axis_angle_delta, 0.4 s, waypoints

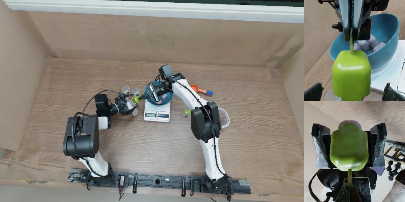R 383 115 176, -29 90 -32, -78 -42 -47, 3. L 391 155 126, 56 -80 -22, -78 -42 -47, 60. Camera -18 32 928, 46 3 -89, 5 -100 0

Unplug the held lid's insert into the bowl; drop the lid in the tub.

right position: 0.0 0.0 0.0; rotation: 0.44 -0.90 0.03 0.1; gripper: 0.0
left position: 0.1 -0.2 -0.6; rotation: -0.66 0.75 -0.02 0.8; gripper: 6.1
